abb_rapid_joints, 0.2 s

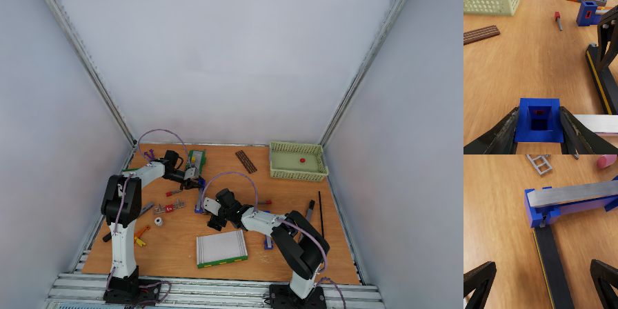R joints 45 104 55 -1 -11 -29, 295 33 51, 31 59 -75, 95 -27 18, 92. L joints -7 129 92 -41 59 76, 431 102 77, 0 -86 -51, -100 1 -1, 36. Camera -51 -64 895, 63 2 -77, 3 -100 0
T_ROB_R: MoveAbsJ [44.8,104.4,55.3,-0.6,-11.3,-29.3], vmax, fine, tool0;
T_ROB_R: g_MoveTo 91.5;
T_ROB_L: MoveAbsJ [-7.4,128.6,92.2,-41.0,59.0,76.5], vmax, fine, tool0;
T_ROB_L: g_MoveTo 35.8;

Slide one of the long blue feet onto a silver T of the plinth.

T_ROB_R: g_MoveTo 92.4;
T_ROB_L: MoveAbsJ [-7.4,128.4,91.3,-40.3,58.4,75.9], vmax, fine, tool0;
T_ROB_L: g_MoveTo 0.0;
